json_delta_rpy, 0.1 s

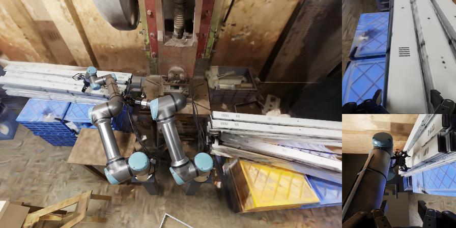R 524 397 165, 25 96 -9, -2 -9 -100, 60. L 772 854 31, 8 57 -82, 99 -14 0, 88. Camera -330 -10 1208, 57 1 -82, 1 -100 -1

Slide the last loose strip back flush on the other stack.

{"left": {"position": {"x": -0.8, "y": -6.3, "z": 20.0}}}
